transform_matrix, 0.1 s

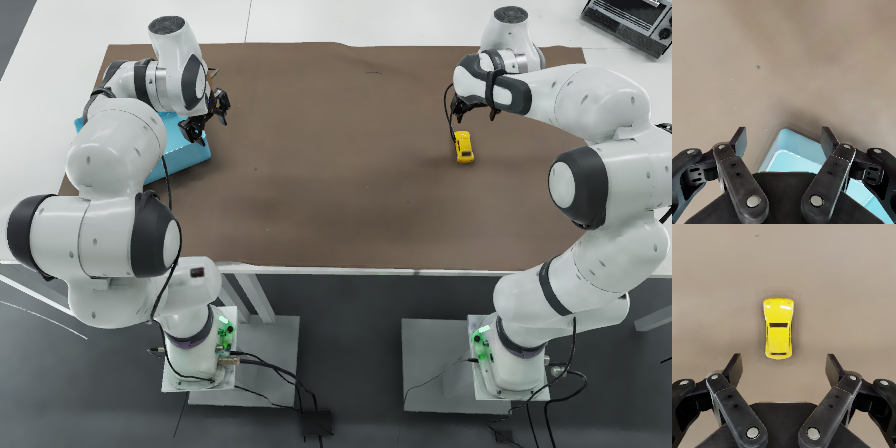R 536 -319 128, 0 -3 -100, 8 -100 3, 84. L 438 373 177, 0 0 -100, -82 58 0, 76. Camera -285 21 1152, 44 2 -90, 3 -100 -1
right matrix: 0.997 0.079 -0.001 0.536 0.079 -0.996 -0.030 -0.319 -0.003 0.030 -1.000 0.128; gripper: 0.084
left matrix: -0.577 -0.817 0.000 0.438 -0.817 0.577 -0.002 0.373 0.001 -0.001 -1.000 0.177; gripper: 0.076

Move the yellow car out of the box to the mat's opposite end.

right matrix: 0.997 0.080 -0.006 0.531 0.080 -0.997 0.002 -0.321 -0.006 -0.002 -1.000 0.127
left matrix: -0.576 -0.817 0.000 0.438 -0.817 0.576 -0.001 0.373 0.000 -0.001 -1.000 0.177
